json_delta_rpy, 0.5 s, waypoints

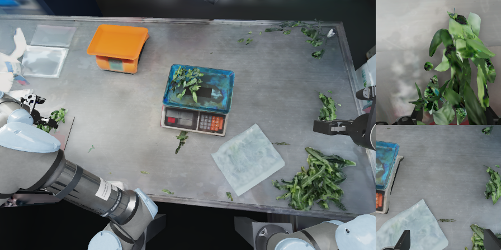R 371 -363 419, 47 0 -88, 0 -100 1, 88. L 498 771 36, 0 0 -100, -11 -99 0, 71. Camera 169 -7 942, 35 7 -93, 3 -100 -6

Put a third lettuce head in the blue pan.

{"left": {"position": {"x": 1.1, "y": -3.4, "z": 27.3}, "rotation": {"roll": 0.0, "pitch": 0.0, "yaw": 0.1}, "grip": 0.60}}
